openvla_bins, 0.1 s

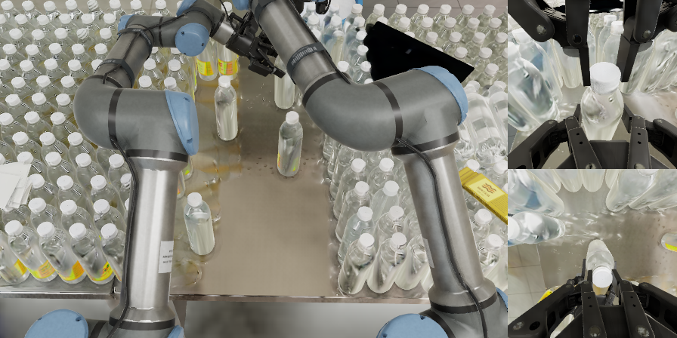R 86 -330 1312, 0 60 80, -7 80 -60, 30. L 82 -286 1371, 83 44 33, -19 79 -59, 57. Camera 1077, 0 -59 -80

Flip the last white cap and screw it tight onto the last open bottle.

128 128 128 128 128 128 147 128 128 128 128 128 128 255
